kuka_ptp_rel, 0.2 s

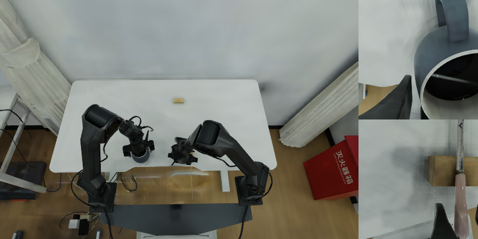R joints 65 133 -55 -33 24 111, 164 -47 40, 15 -13 -98, -25 -96 10, 38. L joints -31 117 -37 12 15 -57, 204 176 72, -2 1 -100, 21 -98 -2, 100. Camera -169 1 1101, 47 -3 -88, -4 -100 1

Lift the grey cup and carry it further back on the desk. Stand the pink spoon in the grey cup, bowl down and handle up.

R: PTP_REL {A1 -0.19, A2 0.51, A3 -0.01, A4 -0.78, A5 -0.47, A6 0.65}
R: GRIP(36.3)
L: PTP_REL {A1 0.11, A2 0.59, A3 0.01, A4 0.53, A5 -0.59, A6 -0.43}
